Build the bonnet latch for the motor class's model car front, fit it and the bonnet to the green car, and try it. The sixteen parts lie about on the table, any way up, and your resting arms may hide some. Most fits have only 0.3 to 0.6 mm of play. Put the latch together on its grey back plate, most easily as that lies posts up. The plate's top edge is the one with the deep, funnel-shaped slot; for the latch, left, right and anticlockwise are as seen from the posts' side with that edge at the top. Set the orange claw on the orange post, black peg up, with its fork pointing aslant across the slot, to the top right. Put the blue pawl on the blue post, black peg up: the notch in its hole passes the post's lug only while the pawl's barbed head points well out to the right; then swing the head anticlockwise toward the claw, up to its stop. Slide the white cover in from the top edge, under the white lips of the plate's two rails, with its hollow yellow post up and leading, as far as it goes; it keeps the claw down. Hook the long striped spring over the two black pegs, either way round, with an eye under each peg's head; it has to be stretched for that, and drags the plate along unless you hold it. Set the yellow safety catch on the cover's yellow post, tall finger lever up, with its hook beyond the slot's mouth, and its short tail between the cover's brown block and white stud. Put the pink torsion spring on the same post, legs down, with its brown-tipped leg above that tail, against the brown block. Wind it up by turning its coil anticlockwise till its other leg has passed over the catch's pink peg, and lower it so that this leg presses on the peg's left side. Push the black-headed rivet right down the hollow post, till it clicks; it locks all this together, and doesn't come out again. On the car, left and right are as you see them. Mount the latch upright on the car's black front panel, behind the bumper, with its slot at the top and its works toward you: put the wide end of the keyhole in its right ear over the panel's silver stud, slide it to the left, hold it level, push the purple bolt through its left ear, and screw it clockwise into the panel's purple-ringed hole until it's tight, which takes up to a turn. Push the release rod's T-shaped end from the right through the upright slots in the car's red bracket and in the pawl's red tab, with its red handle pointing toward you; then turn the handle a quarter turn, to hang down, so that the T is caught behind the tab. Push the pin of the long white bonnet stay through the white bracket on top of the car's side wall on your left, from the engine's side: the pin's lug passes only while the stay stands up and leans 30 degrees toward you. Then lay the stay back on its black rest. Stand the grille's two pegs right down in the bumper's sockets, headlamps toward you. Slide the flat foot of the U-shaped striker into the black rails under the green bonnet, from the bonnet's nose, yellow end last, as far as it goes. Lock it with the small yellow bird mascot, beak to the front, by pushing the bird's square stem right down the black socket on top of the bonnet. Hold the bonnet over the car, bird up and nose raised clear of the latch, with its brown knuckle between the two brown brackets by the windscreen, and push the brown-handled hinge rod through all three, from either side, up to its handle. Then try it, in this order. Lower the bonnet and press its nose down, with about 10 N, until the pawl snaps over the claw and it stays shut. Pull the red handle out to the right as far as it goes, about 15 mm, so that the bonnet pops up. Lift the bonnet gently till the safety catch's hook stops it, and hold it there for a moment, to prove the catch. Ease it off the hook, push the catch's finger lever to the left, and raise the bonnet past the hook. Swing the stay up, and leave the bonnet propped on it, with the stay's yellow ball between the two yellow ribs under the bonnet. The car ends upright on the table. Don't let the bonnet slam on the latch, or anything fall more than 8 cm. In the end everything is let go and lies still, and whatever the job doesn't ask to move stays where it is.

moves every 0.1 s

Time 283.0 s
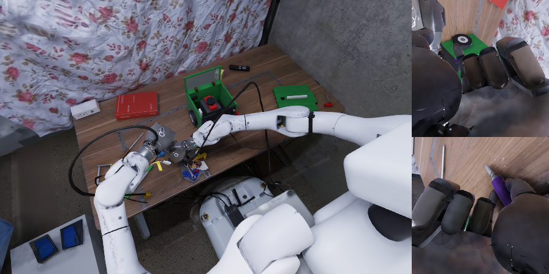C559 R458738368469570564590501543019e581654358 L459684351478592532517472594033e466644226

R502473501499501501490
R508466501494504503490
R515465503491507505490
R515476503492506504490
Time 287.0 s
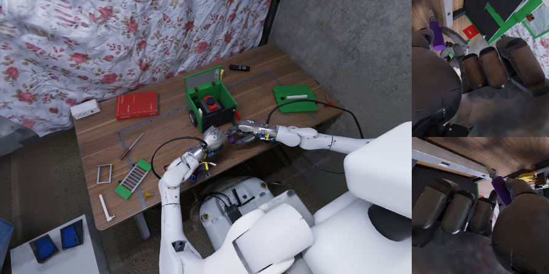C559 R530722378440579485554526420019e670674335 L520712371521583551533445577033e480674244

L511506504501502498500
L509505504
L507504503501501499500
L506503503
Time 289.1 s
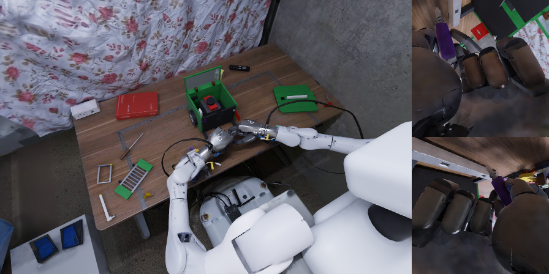C559 R530722378440579485554526420019e670674334 L528720375525582552533442575033e483677250

L503503503
L503505504
L503506504
L503505504
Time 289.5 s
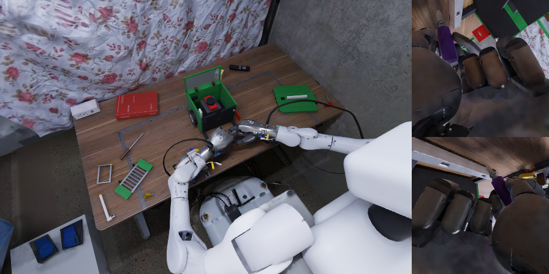C559 R530722378440579485554526420019e670674334 L528722376525582552533442575033e484678252

L502502503
L502500501
L501499500500500500465
L501499500500500500465
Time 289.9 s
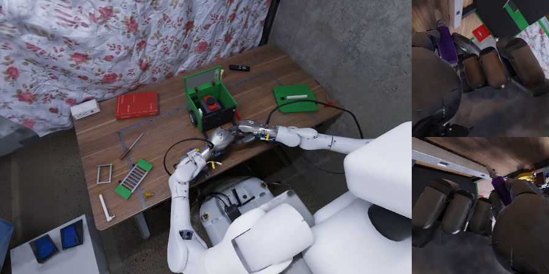C559 R530722377440579485554526420019e670674334 L529722376525581552533442574020e484678252

L500501500500500500482
L500501500499500500482
L500501500499500501482
hold
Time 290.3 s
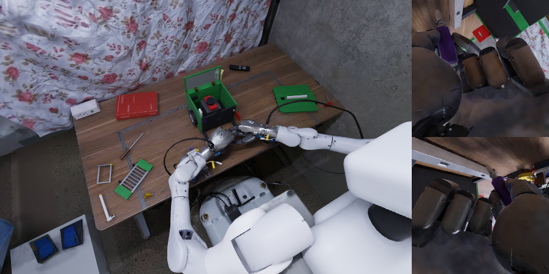C559 R530722377440579485554526420019e670674334 L529722376525582552533442575020e484678252

hold
hold
hold
R500500501500501500520
R500500501500500500520
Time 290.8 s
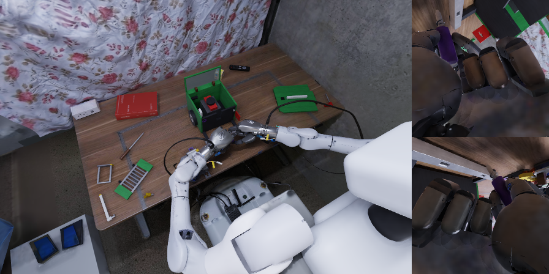C559 R530722378440579485554526420026e670674334 L529722376525582551534443575020e484678252

R500500500500500500513
R500499498
R499499498
R499499497
R499499497
R505492498
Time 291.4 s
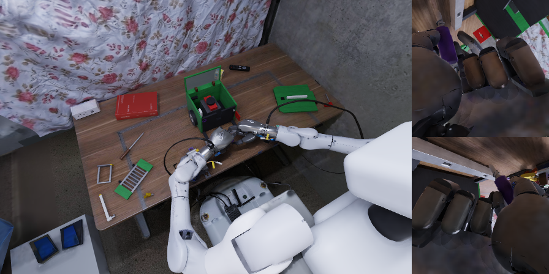C559 R530722378440579485554526420033e670674334 L529722376525582551534443575020e484678252

R510485500
R513482501
R513482501
R508490499
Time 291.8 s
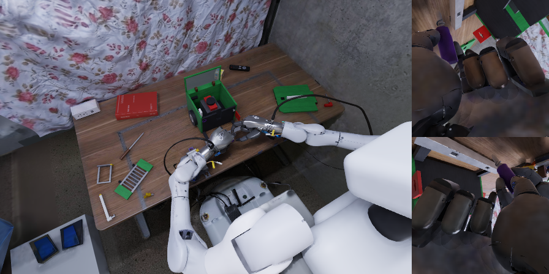C559 R535715380440579485554526420033e675670335 L529722376525582551534443575020e484678252

R502497498
R499500496
R499500496
R499500496
R499500496
R499500497
R499500497
R499500497
R499500497
R499500497
R499500497
R499500497
R500499498
R500499498
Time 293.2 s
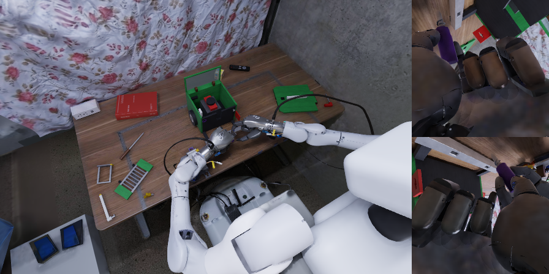C559 R535715379440579485554526420033e676669335 L529722376525582551534443575020e484678252

hold
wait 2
R509497505 L490489495
R518494510 L481478491
R521493513499501499500 L475476490
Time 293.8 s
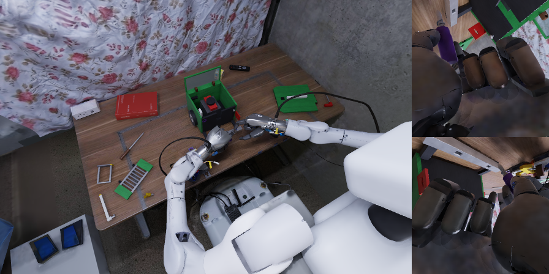C559 R538714380440578484554526420033e678667336 L526718375526582551533443575020e482676250

R500499501497501499500 L477478489
R479505488496501500500 L477478488
R468506481494500501500 L476477488
R467505481494500500500 L476477488
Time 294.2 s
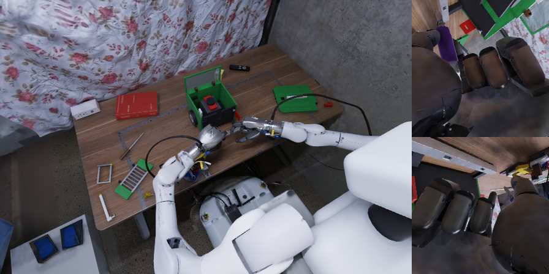C559 R533716377441578480553519418033e674671334 L516707370526582552533442575020e476670246

R467505483495501500500 L476477488
R467505482494501501500 L476477488
R467505481494500501500 L476477488
R468507482494500500500 L476477488
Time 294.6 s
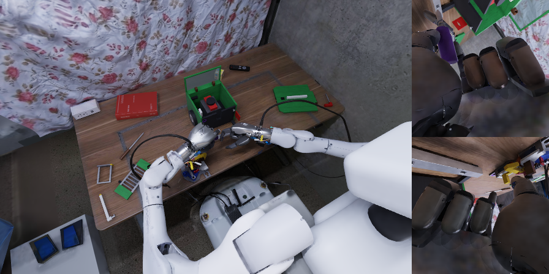C559 R520718369440576474553512416033e665679332 L507697365526582552533442575020e471664242

R468507483494501500500 L476477488
R468507483495501500500 L476477488
R467507482495501500500 L476477488
R470506483495500500500 L478479489
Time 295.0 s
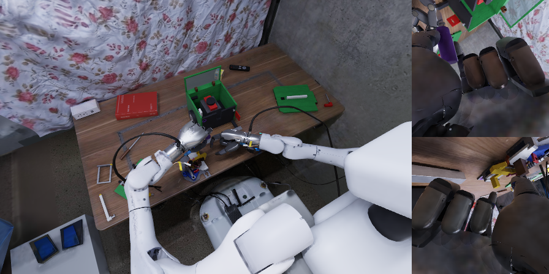C559 R507721362440574469552506415033e655685330 L498687361525582552533442575020e468658239

R480504489496500500500 L485487493
R484504493497500500500 L493496497e495490497
R485504493497501499500 L498500499e497493498
R485503492 L499502499
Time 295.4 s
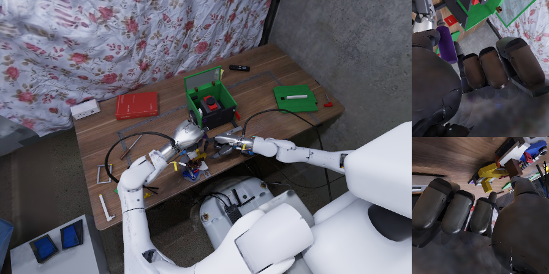C559 R501723358440572466551501414033e648688329 L495684360525582552533443575020e466654238

R487502493498500500500 L500502499
R490503495
R492503497
R493502498499500500500
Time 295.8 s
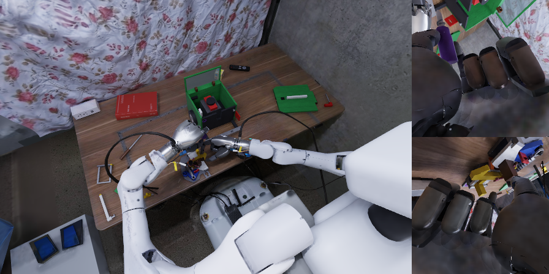C559 R497724356440572464552500414033e645689328 L495684359525582552533443575020e466654238

R493501498
R493501498499501500500
R493502498
R496501499
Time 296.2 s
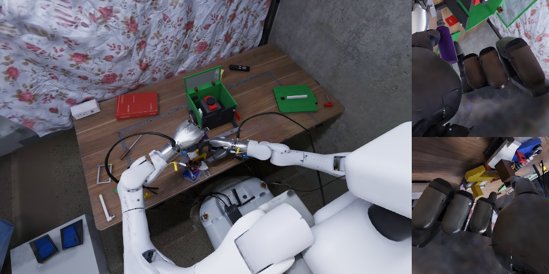C559 R495724355440571463551499414033e643689327 L495684359525582552534443575020e466654238

R498500501
R499500502
R499500502
hold
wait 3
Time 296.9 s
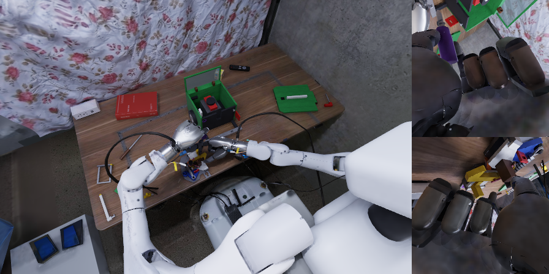C559 R495724355440571463551499414033e642689327 L495684359525582551534443575020e466654238

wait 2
R497505497
R494508494499499501500
R494510492
R495508495
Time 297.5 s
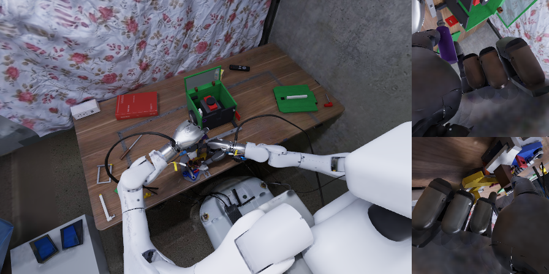C559 R493727353440570463551498414033e641690327 L495684359525582551534443575020e466654238

R496506495500500501500
R497503497
R497505497
R496505497
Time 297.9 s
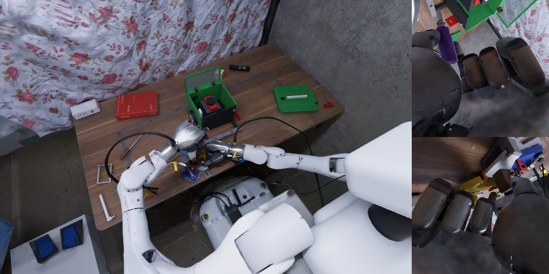C559 R491729352439570463551499414033e639690326 L495684359525582551534443575020e466654238

R495505496
R496504497
R498502498
hold
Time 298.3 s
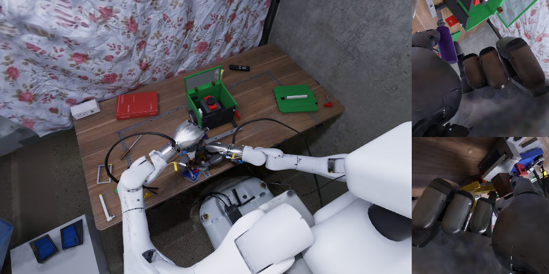C559 R490730351439570463551499414033e638691326 L495684359525582551534443575020e466654238

R500500500500500500465
R500500500500500500465
R500500500500500500486
R500500500500500500486
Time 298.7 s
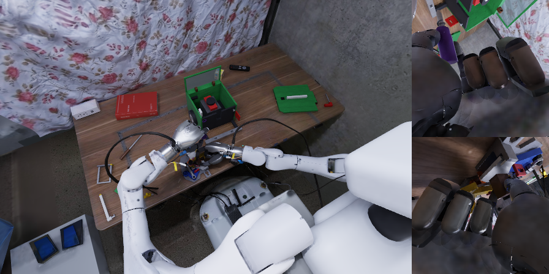C559 R490730351439570463551499414015e638690326 L495684359525582551534443575020e466654238

R500500500500500500486
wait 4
R502486501 L496497499504502506490
R503472502501499500490 L491495499508504513490
R510464506504498500490 L490492499509504513490
R517464511506497500490 L492491500508504511490
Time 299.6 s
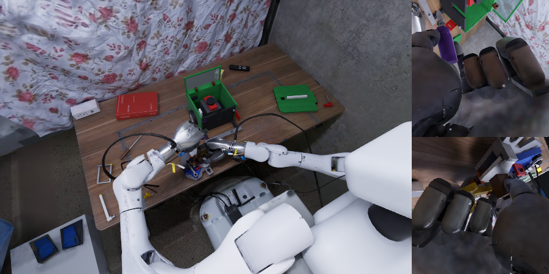C559 R493722352441572463554501416015e641689328 L492683359515580558546442567020e465653237

R522468513506496500490 L493493499506504511490
R514479509504498500490 L495495500504502506490
R514480509505497500490 L496495501504502506490
R520476509506496499490 L495497500505502509490
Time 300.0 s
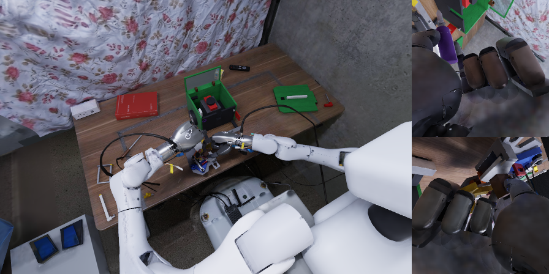C559 R500714355444576465558505418015e648686332 L490682359509577563555444562020e464651237

R524471515507496499490 L495495500507503510490
R515477510505497500490 L497496500504502506490
R515479510505497500490 L502503502504502506490
R520475510506495499490 L505508505505503509490
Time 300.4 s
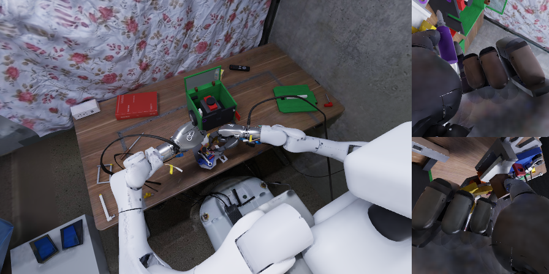C559 R508706359448579468562509422015e655682337 L489683359502573568563446556020e465650236

R524470515508495499490 L509511506506504510490
R515477511506497500490 L508507504504503506490
R516478511506497500490 L509508504504503505490
R521476510507495499490 L510511507505503508490
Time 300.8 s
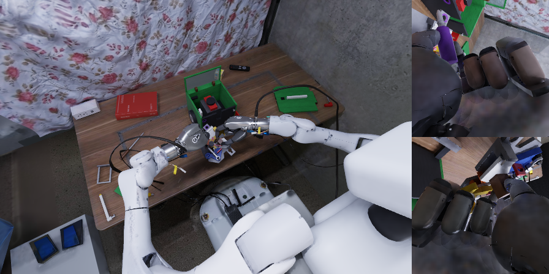C559 R516698363451583471567514427015e662676341 L491687362497568573571451550020e465651236

R525472515509495499490 L513513507506503509490
R516480510506497499490 L510508504504502506490
R517481510506496499490 L509509503504503506490
R522478510508494498490 L509511506505503508490e499498500
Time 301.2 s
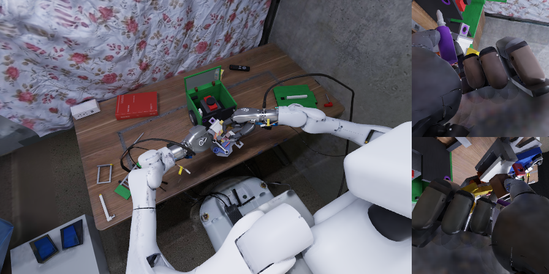C559 R524691367455586476572518433015e669668345 L494691364492562578578456544020e466653235

R526474516511494498490 L513514507506504509490e498498500
R517482511507497499490 L509510503503503506490
R518484511507496499490 L509510504503503506490
R524482511509493498490 L509511508506503510490
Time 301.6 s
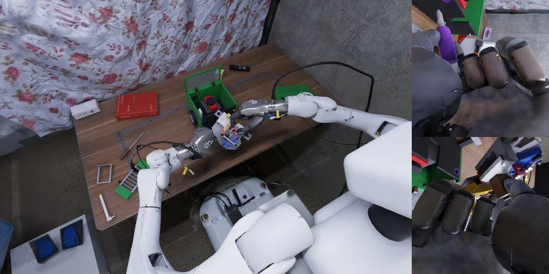C559 R531684371458589481576523439015e675660348 L497695366489557581584462538020e466652236

R526481516511493497490 L512513508506503510490
R528484517513492496490e516467506 L515516509507504511490e499501503
R530486517515491496490 L516518511509505513490e499502505
R519491512510495498490 L512513505505504508490
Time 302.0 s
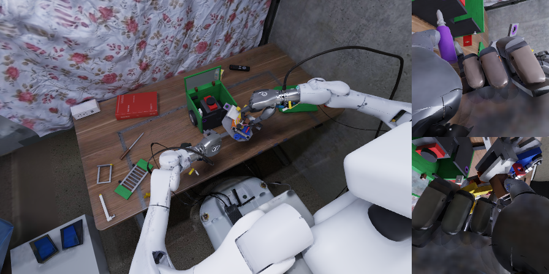C559 R542678376465593492584528454015e681647351 L501702370484545588592474530020e466654237

R516497511510494498490 L512513506505504508490
R520502509513491496490e501502497 L512515511509505513490
R521507512515490496490e499508497 L518520512509505515490
R517510511515490497490 L519521512509505515490e503510509
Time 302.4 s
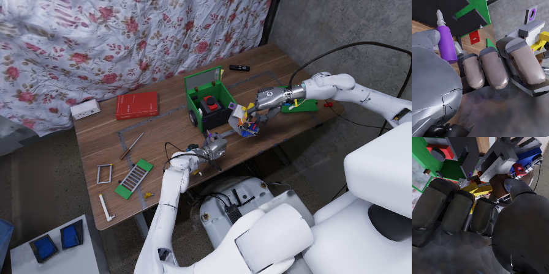C559 R551681380470595507591531472015e682647350 L506710373482531593597491522020e467658239

R513518508515490497490 L514510507506504508490e500504507
R510522506515490496490e494511501 L507503502
R506528503514490496490e492517500 L499499502
R503530501513489497490 L499499501
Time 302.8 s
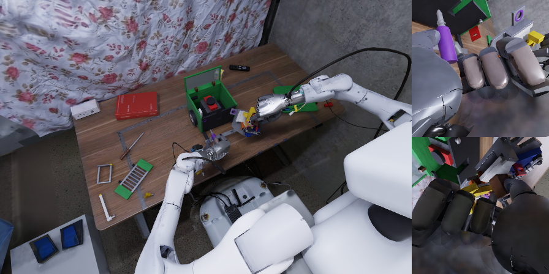C559 R555692383474593525596528493015e680650351 L509712374484528595598494519020e468659240

R501518499508493499490 L500498501
R499519499507494499490
R499527500511492498490
R500525497508493498490
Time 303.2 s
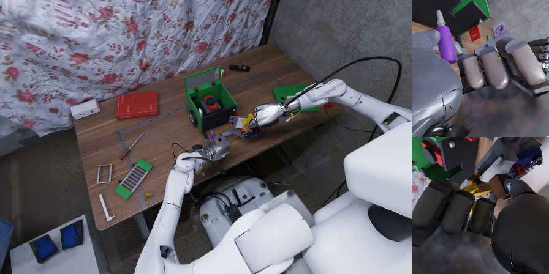C559 R556703383475590535597524507015e677654351 L509712374484528595598494519020e468659240

R489504501509493498490
R479491509513491497490
R470480514515489497490
R467476516515489497490
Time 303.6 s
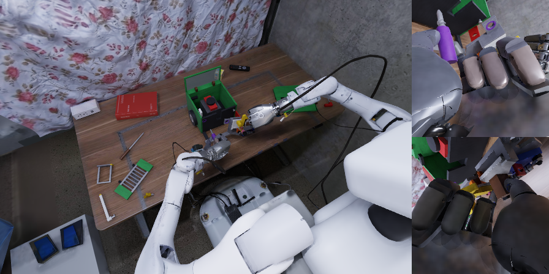C559 R551703385475586545596517520015e671656357 L509712374484527595598494519020e468658240

R475480513510493499490 Le497496502
R474488514511493499490 Le496495502
R470497517514490497490
R477495510508493498490
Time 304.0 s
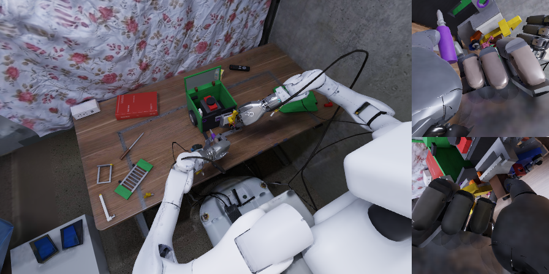C559 R539700392472578557593507535015e657657366 L508712375483527595598494519020e467657241

R478501508507494499490
R478512513511493498490e480496513
R481510507507494499490e486493511
R489510505503498500490
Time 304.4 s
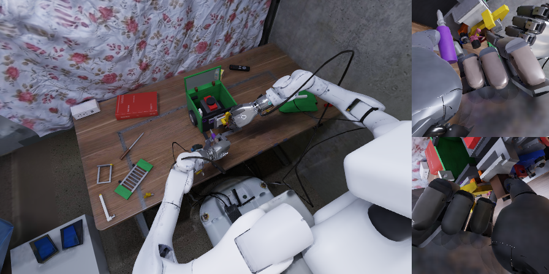C559 R533704395470572562590501543015e651656370 L509712375484527595598494519020e467657241

R494514508
R496517502500499500490
R498510499
R498507500
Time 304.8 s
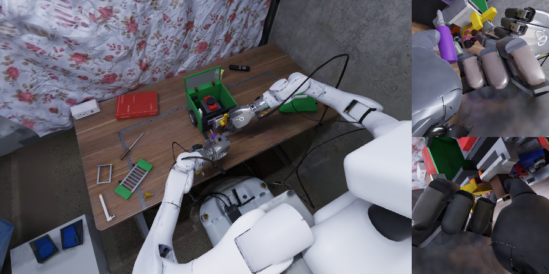C559 R532710397469572563590500544015e650657370 L509712375484527595598494519020e467657241

R497507501
R498508501e502498501
R498506500e502497501
R499505502
